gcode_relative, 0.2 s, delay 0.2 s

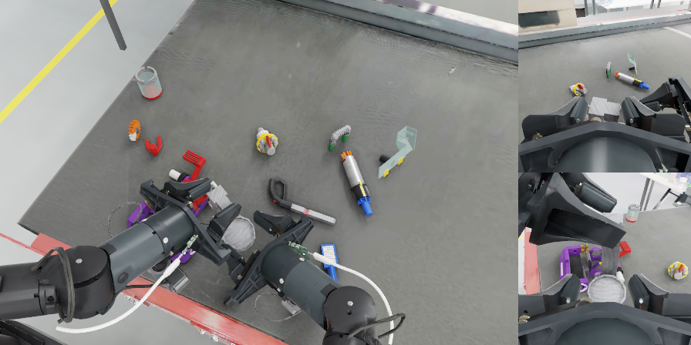R 317 -102 187, 40 79 -46, 91 -41 8, 55. L 338 -50 245, 84 -32 -44, -36 -93 -2, 42. Camera 131 -195 760, 46 17 -87, 35 -94 0

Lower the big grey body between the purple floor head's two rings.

T1 G91 G1 X6.6 Y11.4 Z-4.2 A0.0 B-0.4 C-0.4 S55.5
T2 G91 G1 X0.0 Y0.0 Z0.0 A0.0 B0.0 C0.0 S0.0
